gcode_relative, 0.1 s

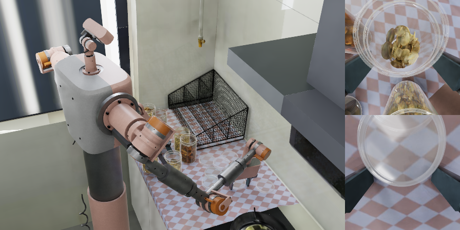R 512 -344 19, 6 16 -98, 94 -35 0, 77. L 308 -54 92, 27 -39 -88, -82 -57 -1, 77. Camera -549 -1267 1354, 49 67 -56, 81 -59 0

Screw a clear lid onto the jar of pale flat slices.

T1 G91 G1 X-1.3 Y-1.6 Z7.9 A0.0 B0.0 C0.0 S70.3
T2 G91 G1 X1.5 Y-1.5 Z5.1 A0.0 B0.0 C0.0 S69.9
